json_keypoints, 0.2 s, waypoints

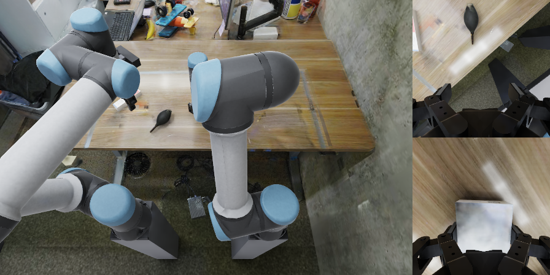R 505 1 23, 0 0 -100, -79 61 0, 67. L 325 247 295, -3 1 -100, -67 -74 1, 85. Camera -198 -48 918, 52 2 -86, 0 -100 -2
{"right": {"points": [504.4, 0.3, 142.9, 539.1, -26.1, 23.0, 470.4, 27.2, 22.9]}, "left": {"points": [328.8, 245.6, 415.4, 289.9, 208.3, 296.0, 360.6, 285.9, 294.9]}}

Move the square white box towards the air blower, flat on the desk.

{"right": {"points": [504.5, 0.3, 145.9, 546.2, -31.6, 25.9, 463.2, 32.8, 25.9]}, "left": {"points": [328.8, 245.7, 415.3, 289.9, 208.4, 296.0, 360.6, 285.9, 294.8]}}
